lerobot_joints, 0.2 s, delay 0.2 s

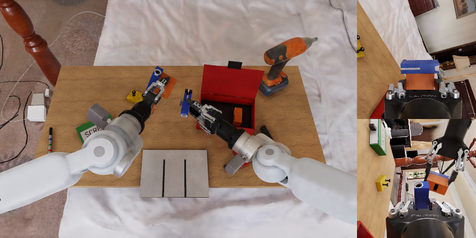R joints 18 38 -79 99 -9 3 28, 593 -5 310, 61 79 0, 6 -5 100, 30. L joints -11 -37 47 -118 -148 -34 -35, 617 66 361, 88 -35 -33, 20 -36 91, 60. Camera 147 -7 987, 50 3 -87, 6 -100 -1
{"right_j1.pos": 18.5, "right_j2.pos": 38.4, "right_j3.pos": -79.1, "right_j4.pos": 98.7, "right_j5.pos": -9.4, "right_j6.pos": 3.0, "right_j7.pos": 27.7, "right_grip.pos": 30, "left_j1.pos": -11.5, "left_j2.pos": -36.7, "left_j3.pos": 47.5, "left_j4.pos": -117.8, "left_j5.pos": -147.8, "left_j6.pos": -34.5, "left_j7.pos": -35.0, "left_grip.pos": 59}

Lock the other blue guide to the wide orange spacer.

{"right_j1.pos": 17.0, "right_j2.pos": 38.0, "right_j3.pos": -77.9, "right_j4.pos": 100.3, "right_j5.pos": -5.9, "right_j6.pos": 1.6, "right_j7.pos": 29.5, "right_grip.pos": 18, "left_j1.pos": -8.5, "left_j2.pos": -40.3, "left_j3.pos": 46.1, "left_j4.pos": -118.1, "left_j5.pos": -143.7, "left_j6.pos": -37.4, "left_j7.pos": -36.6, "left_grip.pos": 48}
